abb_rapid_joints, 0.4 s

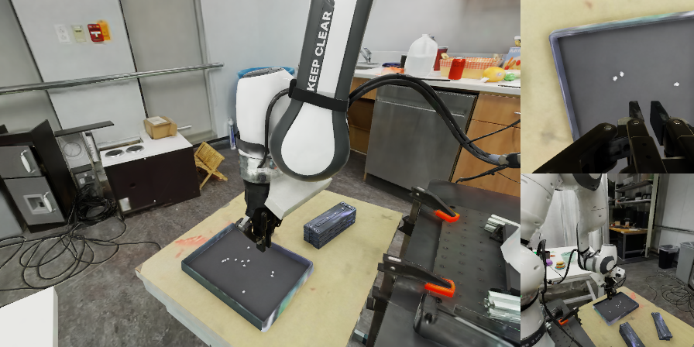R joints 15 30 2 -141 -4 173 30, 446 141 -3, 3 1 -100, 16 99 2, 15. Camera 180 489 398, 54 -70 -47, -81 -59 -4
MoveAbsJ [14.7,30.1,1.7,-140.6,-4.3,172.5,29.7], vmax, fine, tool0;
g_MoveTo 15.4;

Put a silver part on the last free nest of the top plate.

MoveAbsJ [22.3,44.5,0.5,-127.1,-2.9,171.6,36.0], vmax, fine, tool0;
g_MoveTo 16.0;
